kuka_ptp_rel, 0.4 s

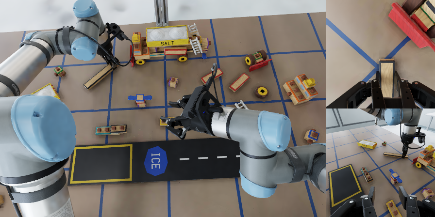R joints 95 -88 138 -182 -48 -38, 440 -17 216, 41 71 -57, 87 -50 0, 51. L joints -90 -138 -68 -64 90 45, 769 237 17, -1 0 -100, -72 -69 0, 32. Camera 197 -27 807, 40 4 -92, -3 -100 -6

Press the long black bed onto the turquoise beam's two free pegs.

R: GRIP(50.5)
L: PTP_REL {A1 -0.05, A2 0.92, A3 0.59, A4 -1.50, A5 0.00, A6 -0.05}
L: GRIP(0.4)
